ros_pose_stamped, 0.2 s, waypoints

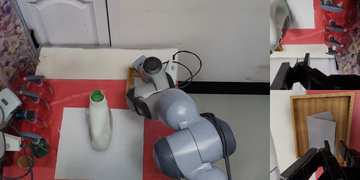R 660 -97 119, 35 -2 -94, -94 3 -35, 25. L 352 362 395, 48 -2 -88, -1 100 -3, 87. Camera -141 -60 1420, 51 2 -86, 5 -100 0
right_pose: {position: {x: 0.6597, y: -0.0966, z: 0.1192}, orientation: {x: -0.683, y: 0.708, z: -0.131, w: 0.121}}
right_gripper: {position: 0.0248}
left_pose: {position: {x: 0.3521, y: 0.3623, z: 0.3949}, orientation: {x: -0.008, y: 0.969, z: -0.011, w: 0.249}}
left_gripper: {position: 0.0874}

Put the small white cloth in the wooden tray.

right_pose: {position: {x: 0.6818, y: -0.1206, z: 0.1633}, orientation: {x: -0.693, y: 0.714, z: -0.071, w: 0.070}}
right_gripper: {position: 0.0245}
left_gripper: {position: 0.0880}
